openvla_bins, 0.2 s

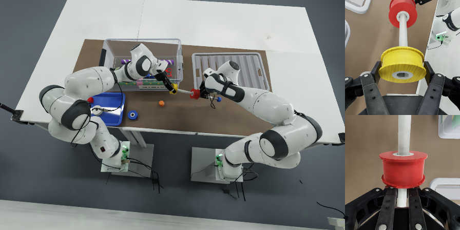R 180 -135 1188, -41 36 84, -4 -92 38, 16. L 5 -165 1114, 57 55 61, 22 61 -76, 70. Camera 1171, 1 -39 -92

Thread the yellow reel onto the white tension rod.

128 128 128 128 128 128 1 128 128 128 128 128 128 88
